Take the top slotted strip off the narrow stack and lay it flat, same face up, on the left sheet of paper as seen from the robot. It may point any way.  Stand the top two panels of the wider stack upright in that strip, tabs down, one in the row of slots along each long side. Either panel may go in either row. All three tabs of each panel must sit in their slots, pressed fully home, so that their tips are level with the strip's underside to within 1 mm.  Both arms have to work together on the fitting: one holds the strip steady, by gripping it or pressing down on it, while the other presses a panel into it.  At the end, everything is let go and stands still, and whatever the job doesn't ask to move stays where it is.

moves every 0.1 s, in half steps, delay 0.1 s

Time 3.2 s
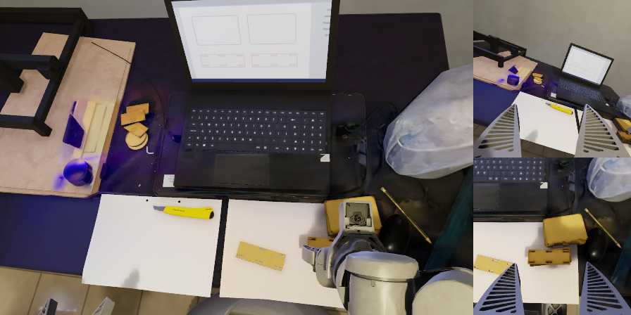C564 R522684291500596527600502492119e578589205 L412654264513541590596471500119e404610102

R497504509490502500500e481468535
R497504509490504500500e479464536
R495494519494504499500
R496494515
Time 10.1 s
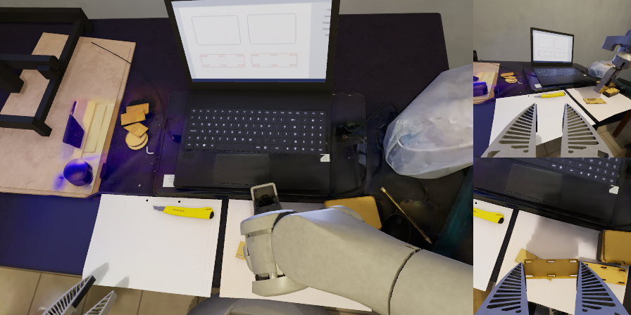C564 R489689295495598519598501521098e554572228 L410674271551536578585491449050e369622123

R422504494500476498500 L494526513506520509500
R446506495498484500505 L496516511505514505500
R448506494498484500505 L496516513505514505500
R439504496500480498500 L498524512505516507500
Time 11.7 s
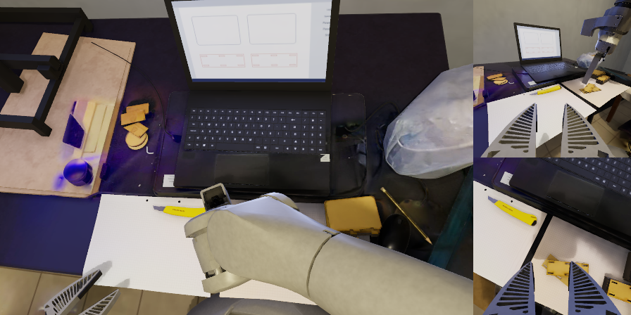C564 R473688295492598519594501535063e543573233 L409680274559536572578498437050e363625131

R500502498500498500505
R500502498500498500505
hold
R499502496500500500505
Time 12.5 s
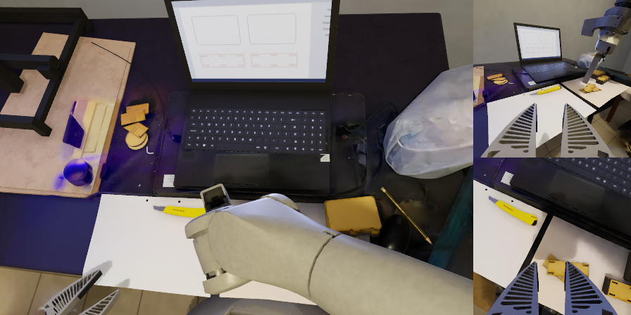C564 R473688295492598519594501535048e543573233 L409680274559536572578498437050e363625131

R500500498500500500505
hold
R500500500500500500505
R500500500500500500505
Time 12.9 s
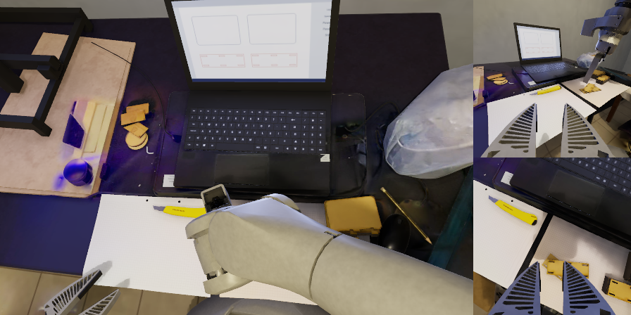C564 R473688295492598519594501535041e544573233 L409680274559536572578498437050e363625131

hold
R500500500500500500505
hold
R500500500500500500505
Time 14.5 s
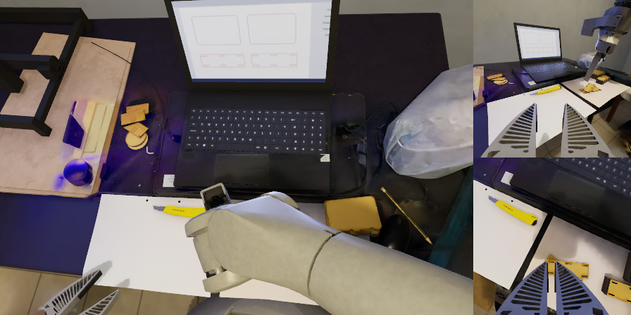C564 R473688295492598518593501535008e543573233 L409680274559536572578498437050e363625131

R500502500500500500505
hold
R500502500500500500505
R500500500500500500505
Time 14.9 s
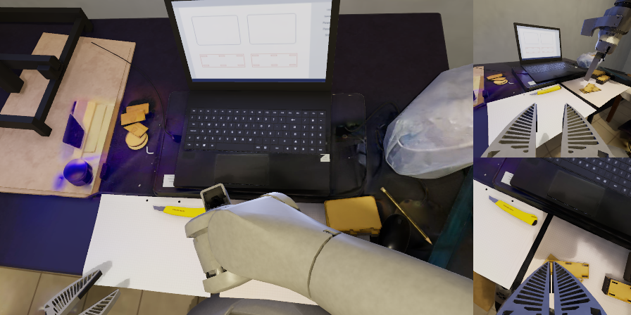C564 R473688295492598518594501535002e543573233 L409680274559536572578498437050e363625131

R502500500
R502500500500500500505
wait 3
R506504497502502500540
R513508494504504499540
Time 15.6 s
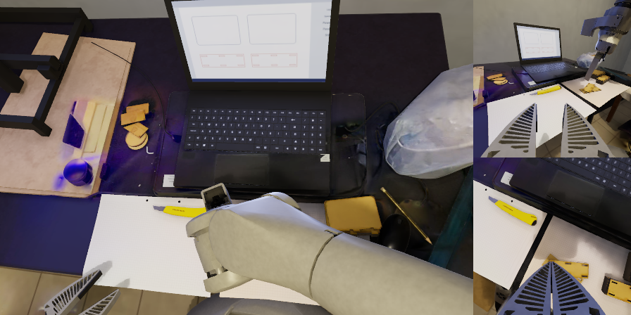C564 R473688295492598519594501535013e545573232 L409680274559536572578498437050e363625131

R531512491508508501540
R542518487508510501540
R533514491506508501540
R527512494506508501540
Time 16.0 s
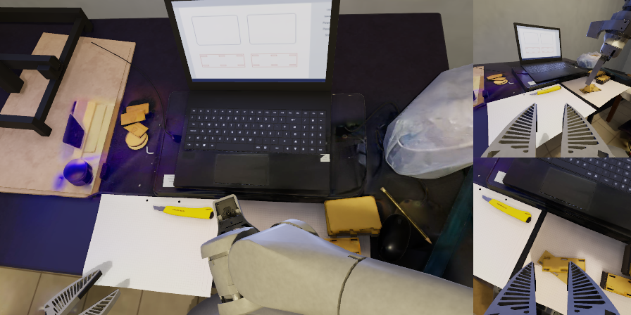C564 R478690293491597524595501531077e551574230 L409680274559536572578498437050e363625131

R529512493504508499538
R529514491504506499524
R525514494504506499510
R519512491
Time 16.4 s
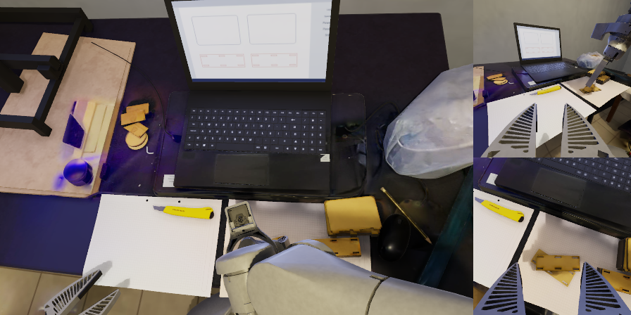C564 R482691292491596528596501527114e555574228 L409680274559536572578498437050e363625131

R515512493e504488497
R515512495e502486500
R510504498
R510506498
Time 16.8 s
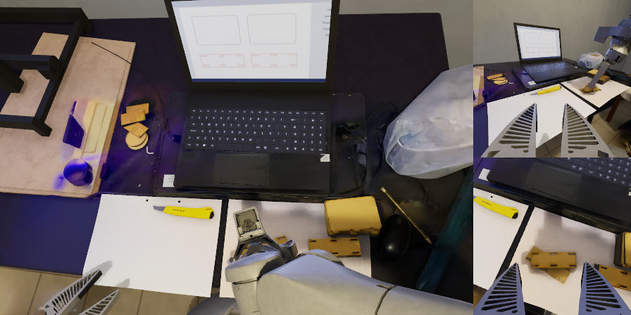C564 R484693291492596528597500526115e557574227 L409680274559536572578498437050e363625131

R512508498500502500500
R510506500
R508506497
R506506497
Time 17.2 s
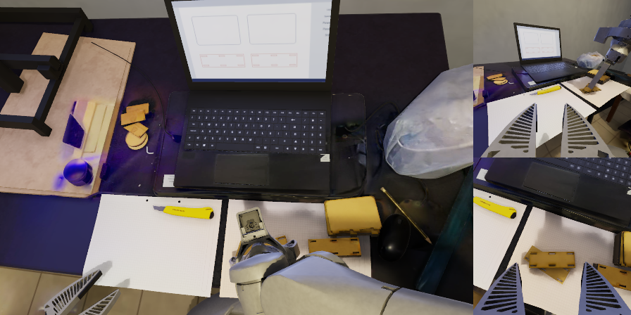C564 R485694291492596528597501525115e557574227 L409680274559536572578498437050e363625131

R506504497
R506504497
R506504497
R506504497
R506504499
R502502500
hold
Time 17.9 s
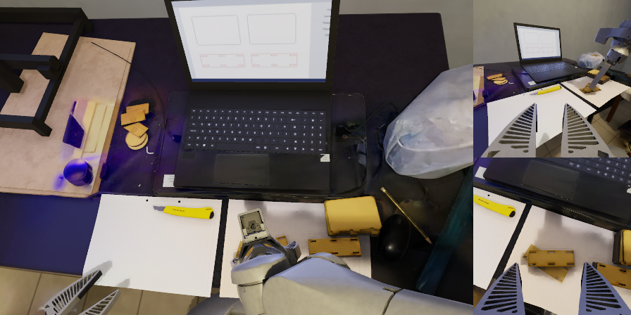C564 R485694291492596528597500525115e557574227 L409680274559536572578498437050e363625131

hold
R499512506
R498522512
R500522510
R501520504
R500518500
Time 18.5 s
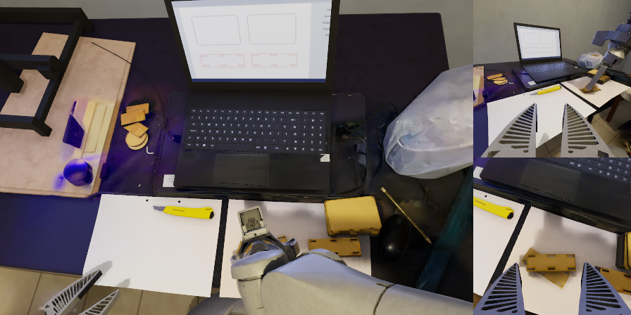C564 R485697293492595529597500525115e556576227 L409680274559536572578498437050e363625131

R500518500
R500516502
R502512502
R502512500
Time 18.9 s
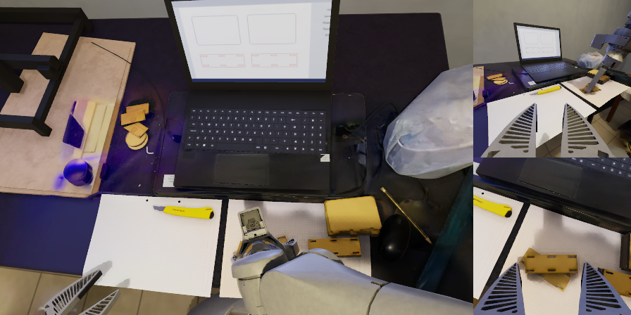C564 R485700293492596528597500525115e555577228 L409680274559536572578498437050e363625131

R500514500
R500514500
R502510500
R502504500
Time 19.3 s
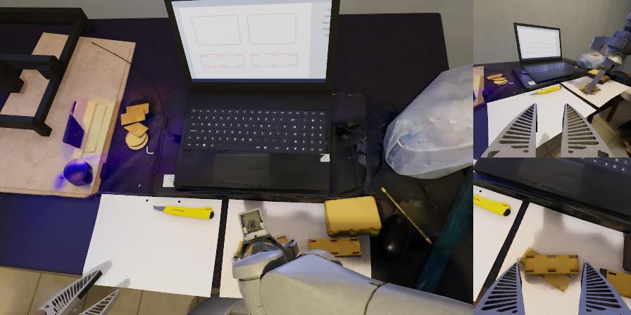C564 R484701293492596528597500525115e555578228 L409680274559536572578498437050e363625131

hold
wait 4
R502502502500502500495
R500502500500502500495
R500502498500500500490
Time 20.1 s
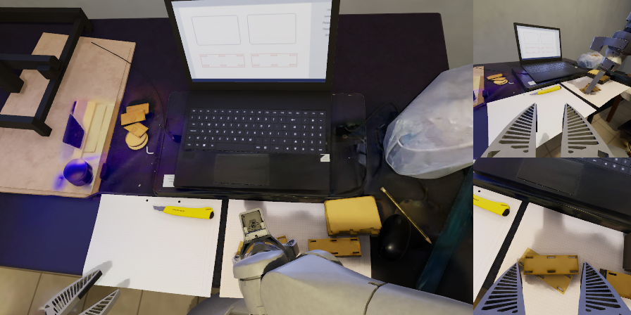C564 R484701294492595529597500525108e555578228 L409680274559536572578498437050e363625131

R502502498500500500490
R502502498500500500490
R500500498500500500490
R499500496500500500490
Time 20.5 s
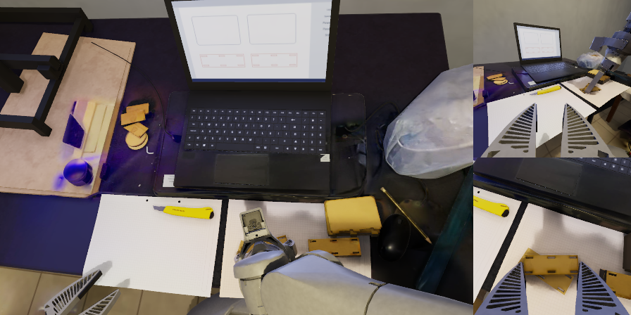C564 R485701294492595529597500525099e555579228 L409680274559536572578498437050e363625131

R499502496500500500490
R502502498500500500505
hold
hold
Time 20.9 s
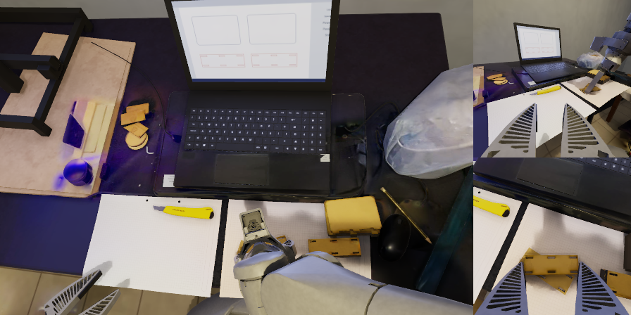C564 R485701294492595529597501525099e555579228 L409680274559536572578498437050e363625132

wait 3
R500498498 L498506502500504502500
R500496498 L499510504502508502500
R495488497 L497520509505514505500
R489480498 L496526513505518507500
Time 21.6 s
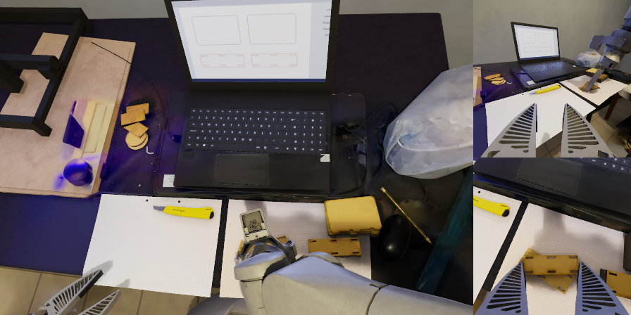C564 R485701293492595529597501525099e554578228 L409682274563536569574500433050e361626136

R464474500500492500500 L494528515506520509500
R438472502500486500500 L495526517508522509500
R423480502500480500500 L496518515507516505500
R417486501500476502500 L496510513505510503500
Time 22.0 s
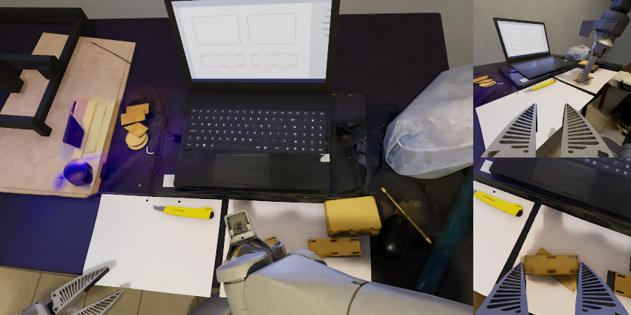C564 R476699292491596527595500532099e550577230 L409688276570537562564506424050e358628145

R429490501502480502500 L499506506502506502500
R429492499500480500500 L499502504
R423494498500476500500 Le489490506
R429494499500478502500e459522511 Le487488504
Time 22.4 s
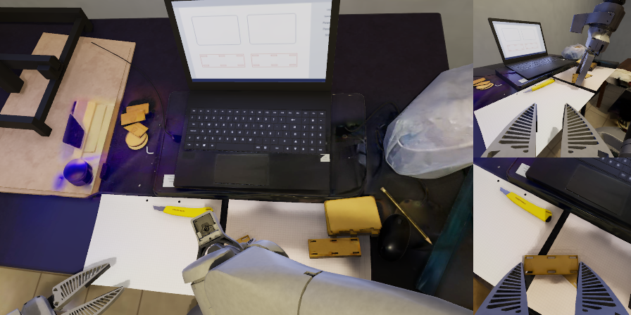C564 R462698292486596526589500546099e541578233 L409688278571536560562507422050e356628148

R428496495500480502500e461526508
R426500492498478500500
R430498493500480500500
R437498496500484500500
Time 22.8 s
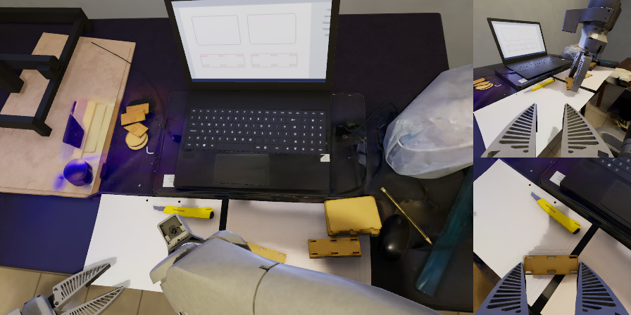C564 R448698291483595524581500559099e532581235 L409688277571537560562507422050e355627149

R441500496500488502500
R445498497500490502500
R455498497500494500500
R471496499e480516499
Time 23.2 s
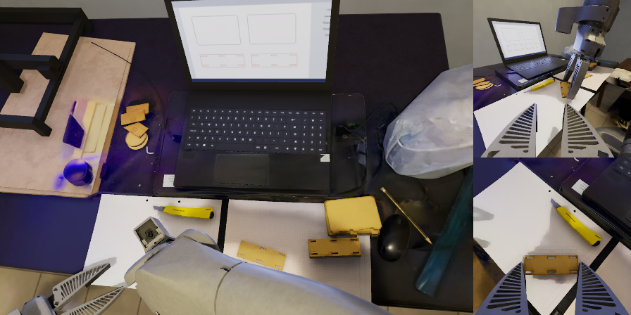C564 R440698290482595524578499563099e526583235 L409688277571537560562507422050e355627149

R477500498e488518498
R484508499 Le492492501
R482506501 Le490490502
R482502501
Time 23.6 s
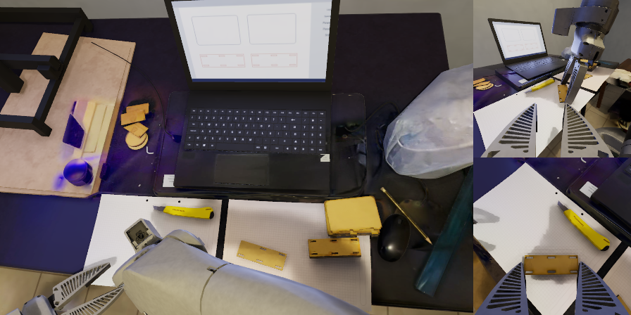C564 R436700290481595523577500563099e522586235 L409688277571537560562507422050e355627149

R484502501
R486502500
R490502502
R492504503
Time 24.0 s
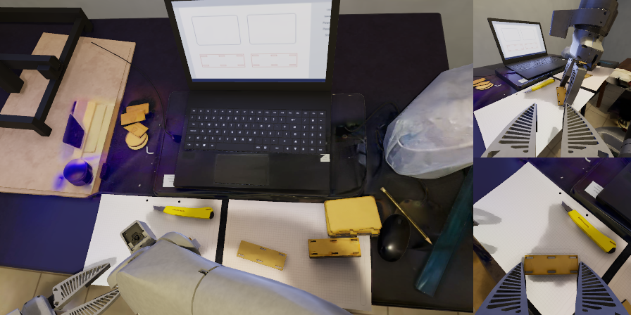C564 R435701290481595523577500563099e521587235 L409688277571537560562507422050e354626149

R494502501
R496500501
hold
R496498499
